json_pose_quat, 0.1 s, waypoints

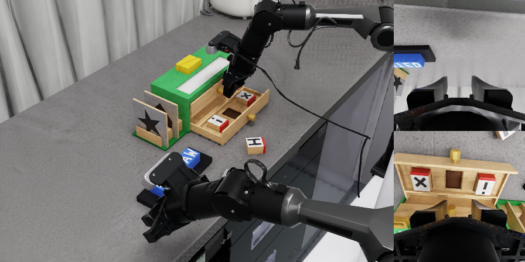R 396 -107 105, 31 5 -95, -15 99 1, 39. L 256 325 117, 74 6 -67, -8 100 0, 40. Camera -188 752 806, 49 -60 -63, -78 -63 0
{"right": {"position": [0.396, -0.107, 0.105], "rotation": [0.159, -0.073, 0.984, 0.015], "gripper": 0.039}, "left": {"position": [0.256, 0.325, 0.117], "rotation": [0.409, -0.035, 0.912, 0.015], "gripper": 0.040}}

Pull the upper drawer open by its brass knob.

{"right": {"position": [0.410, -0.114, 0.112], "rotation": [0.177, -0.047, 0.983, 0.009], "gripper": 0.038}, "left": {"rotation": [0.406, -0.040, 0.913, 0.018], "gripper": 0.041}}
